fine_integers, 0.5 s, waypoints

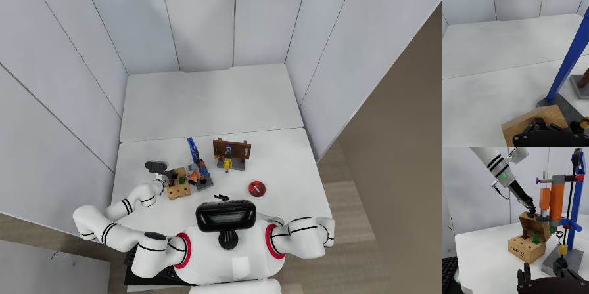R 263 42 121, 51 82 -26, 85 -53 0, 45. L 423 245 175, 64 -15 -76, -24 -97 0, 0. Camera -112 20 1326, 49 -3 -87, -10 -100 -2
26303,4159,12073,-18436,-10265,-14155,4536,42288,24456,17513,28529,-3446,10608,0

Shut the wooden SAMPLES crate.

26318,4170,12083,-18425,-10273,-14159,4556,37056,23786,14939,27205,-3721,12634,0
